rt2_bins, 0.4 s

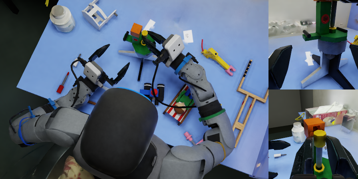R 311 55 202, 35 94 -1, 94 -35 -1, 17. L 247 125 131, 92 -38 10, -38 -93 1, 81. Camera -14 -32 1008, 20 8 -98, 36 -93 0

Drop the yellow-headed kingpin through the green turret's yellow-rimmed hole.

0 128 128 124 128 128 128 255 128 128 128 128 128 128 1
